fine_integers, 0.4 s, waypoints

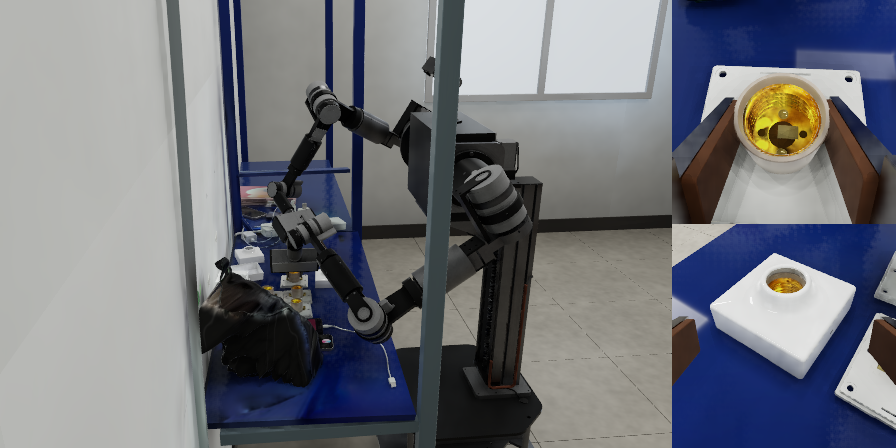R 393 -73 73, -42 75 -52, 87 49 0, 73. L 464 -7 33, -1 -73 -68, -100 2 0, 33. Camera 526 1773 847, -10 -93 -34, -99 11 0
39339,-7315,7339,-10937,-18821,-6233,7318,46426,-691,3345,17221,-17497,7471,3277

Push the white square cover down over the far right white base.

39338,-7339,7319,-10945,-18806,-6244,7394,45192,-1023,3051,17187,-17470,7411,0
